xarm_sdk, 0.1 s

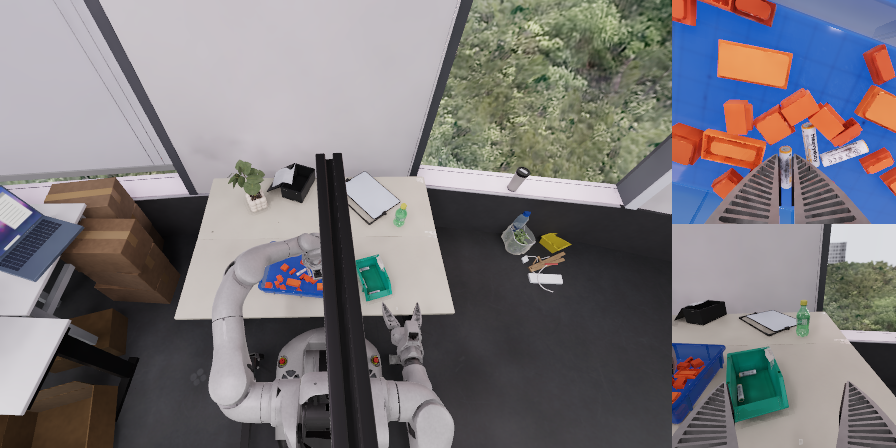R 356 -267 191, 93 -2 -37, -2 -100 0, 119. L 609 75 23, 25 5 -97, -21 98 0, 13. Camera -92 4 1378, 57 -2 -82, -1 -100 2
right.set_servo_cartesian([356.3, -267.1, 190.8, 179.9, -68.4, -1.1])
right.set_gripper_position(845)
left.set_servo_cartesian([608.8, 74.8, 23.1, -179.8, 14.8, -168.0])
left.set_gripper_position(89)

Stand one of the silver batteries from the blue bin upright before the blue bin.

right.set_gripper_position(844)
left.set_servo_cartesian([608.9, 76.0, 22.5, -179.8, 14.8, -168.4])
left.set_gripper_position(28)
